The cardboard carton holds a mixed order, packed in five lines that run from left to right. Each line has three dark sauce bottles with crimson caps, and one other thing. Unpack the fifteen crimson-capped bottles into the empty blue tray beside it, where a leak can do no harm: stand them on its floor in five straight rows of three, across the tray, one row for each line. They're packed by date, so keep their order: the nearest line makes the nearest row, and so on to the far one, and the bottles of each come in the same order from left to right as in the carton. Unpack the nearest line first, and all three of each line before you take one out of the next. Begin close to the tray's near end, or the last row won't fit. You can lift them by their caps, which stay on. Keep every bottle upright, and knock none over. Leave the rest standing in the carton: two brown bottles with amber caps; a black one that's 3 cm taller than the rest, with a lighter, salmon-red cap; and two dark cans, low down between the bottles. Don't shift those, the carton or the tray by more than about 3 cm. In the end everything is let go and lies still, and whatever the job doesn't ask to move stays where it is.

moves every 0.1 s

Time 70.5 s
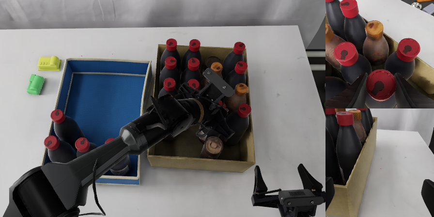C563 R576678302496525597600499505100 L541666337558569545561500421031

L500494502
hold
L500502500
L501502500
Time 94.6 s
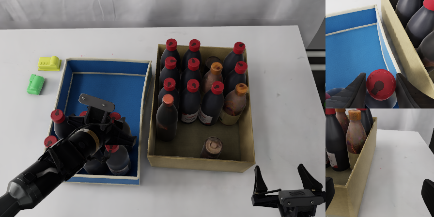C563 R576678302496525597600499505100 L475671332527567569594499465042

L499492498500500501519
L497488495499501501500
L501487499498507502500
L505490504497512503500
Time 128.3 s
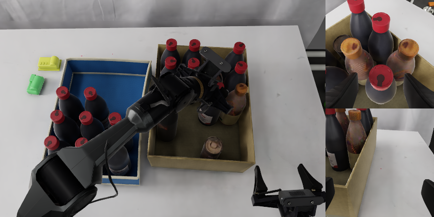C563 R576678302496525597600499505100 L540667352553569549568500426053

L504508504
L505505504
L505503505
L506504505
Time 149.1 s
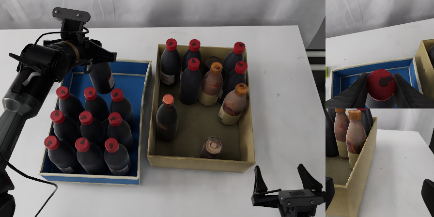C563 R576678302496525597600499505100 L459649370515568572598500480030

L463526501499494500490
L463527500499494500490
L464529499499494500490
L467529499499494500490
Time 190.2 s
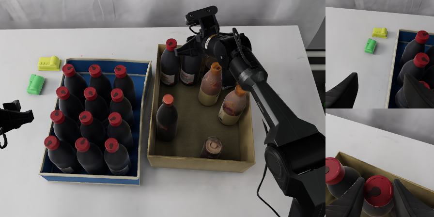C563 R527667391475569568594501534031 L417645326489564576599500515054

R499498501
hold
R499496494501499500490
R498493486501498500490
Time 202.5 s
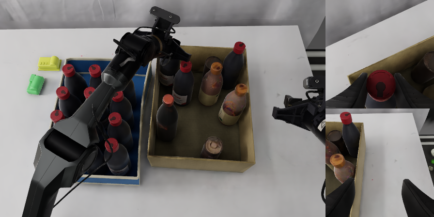C563 R581645331503564577600501495053 L511669390538567564586500449030

L501479501504500497490
L501484501503500498490
L501489500
L500494500
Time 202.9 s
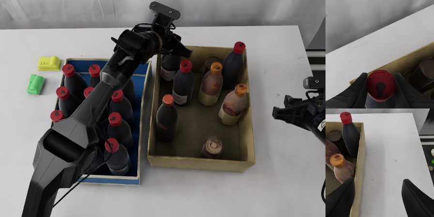C563 R581645331503564577600501495053 L512664391539564566586500449030

hold
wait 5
L499488497501500499490
L498475495502500499490
L496456490504500497490
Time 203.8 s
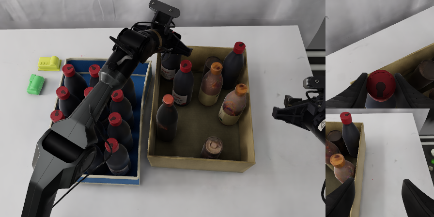C563 R581645331503564577600501495053 L512661390539563567586500449030

L494442486506499496490
L493437484507499496490
L492438483507499495490
L485452485504498498490
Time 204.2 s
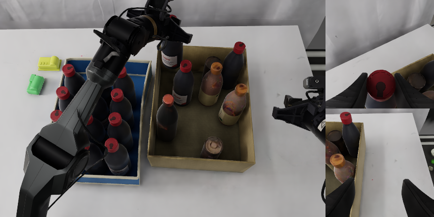C563 R581645331503564577600501495053 L510640385542556571586499449030

L479466488501497500490
L469481492498496502490
L460490497495495503490
L452498503494495504490
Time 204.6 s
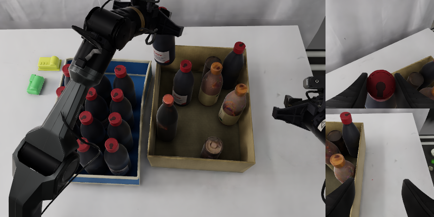C563 R581645331503564577600501495053 L502632382540557572588499452030

L451504506494495504490
L454509509495496504490
L457512510496496503490
L458515511496496502490
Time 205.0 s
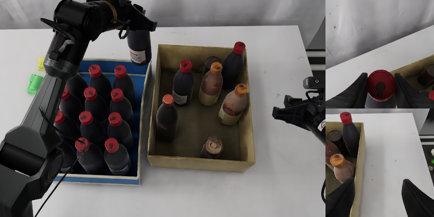C563 R581645331503564577600501495053 L486633384534562571590500457030

L459516512497496501490
L459514512499496501490
L459513512500496501490
L459513510501496500490
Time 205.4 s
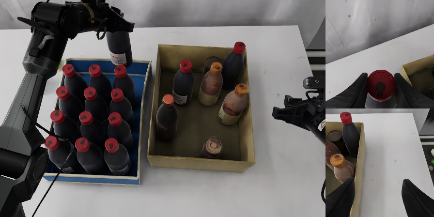C563 R581645331503564577600501495053 L473638386530564570592500461030

L459514508501496500490
L459516506501496500490
L460517505500496500490
L461520503499497500490
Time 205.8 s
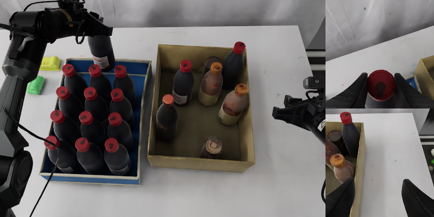C563 R581645331503564577600501495053 L459643387527565571594500465030

L462522500499497500490
L465526500499497500490
L468529500500496500490
L471533502500496499490
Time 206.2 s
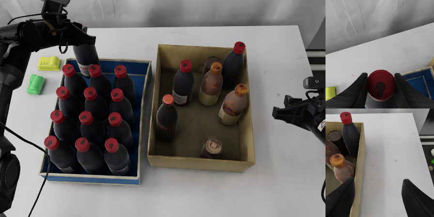C563 R581645331503564577600501495053 L448652386524566571595500468030

L475535503501497499490
L483525503
L488523502
L491521502501498499490
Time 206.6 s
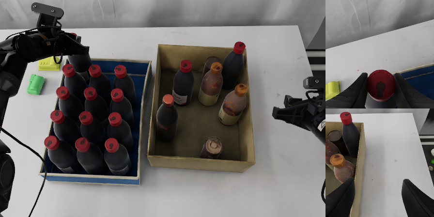C563 R581645331503564577600501495053 L443660386523565572595501469030

L492523502
L493520502
L495518502
L496517502
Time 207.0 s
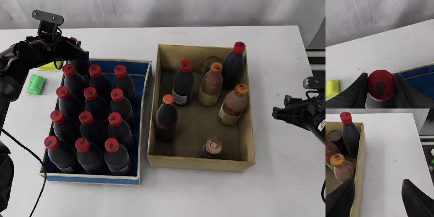C563 R581645331503564577600501495053 L442665386523564574595501470030

L497517501
L497518501
L497519501
L497519501
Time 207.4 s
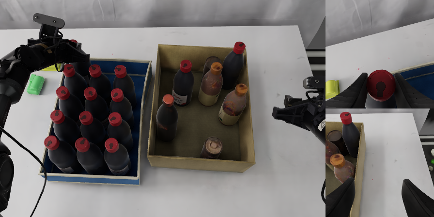C563 R581645331503564577600501495053 L442667386523563574595501470030

L497520501
L497518501
L498516501497499499490
L497513501497499499490
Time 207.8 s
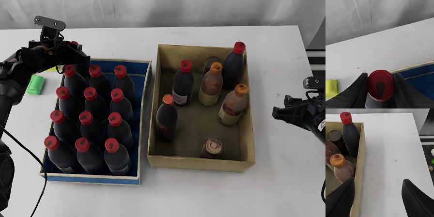C563 R581645331503564577600501495053 L441669386523563574595501470030

L497512501
L497512501
L498512501
L498510500
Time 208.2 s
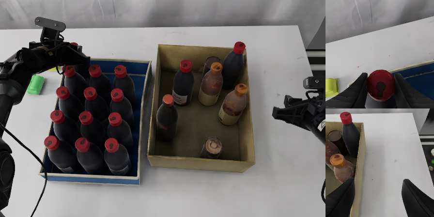C563 R581645331503564577600501495053 L441671386523564574595500470030

L499506500
L499503500
hold
hold
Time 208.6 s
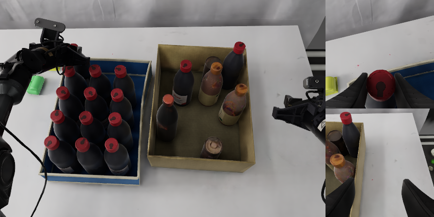C563 R581645331503564577600501495053 L441671386523564573596500471030

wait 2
L501501499500500500524
L501500499500500500524
L501491496500500500520
L503486491
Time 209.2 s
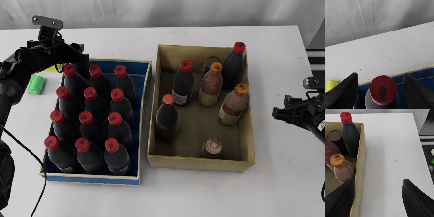C563 R581645331503564577600501495053 L440667387522561576596500472053

L514486486496503501500
L526489483495505501500
L536497481494506501500
L543504481493507501500
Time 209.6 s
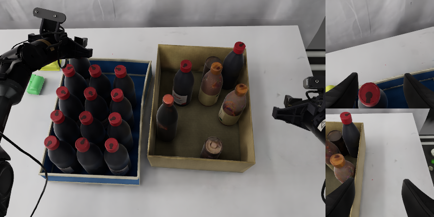C563 R581645331503564577600501495053 L447659385523560577596501470053

L544509481493507501500
L543512482493507501500
L543513483494507502500
L543514483494507502500
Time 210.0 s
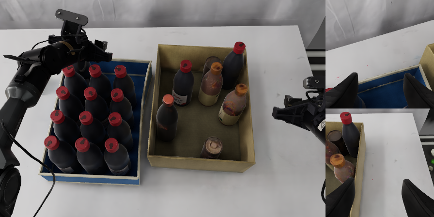C563 R581645331503564577600501495053 L461659382528561574593500464053

L542514483495507502500
L541513484495507502500
L541513485496507502500
L541513486496506502500
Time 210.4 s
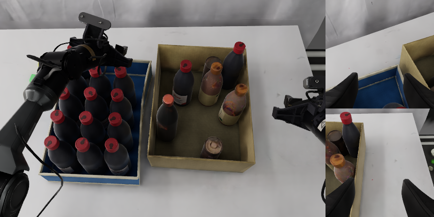C563 R581645331503564577600501495053 L475658378534561571591499458053

L541515487496506503500
L540517488496506503500
L540519488496506503500
L540520488495506503500
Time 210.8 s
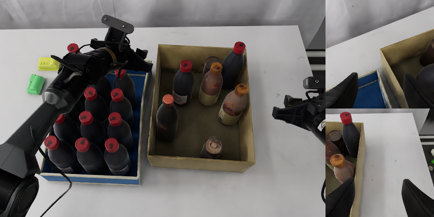C563 R581645331503564577600501495053 L488658375539561569588499452053

L540520488495506504500
L540520488496506504500
L539522487495506504500
L538523487495506504500
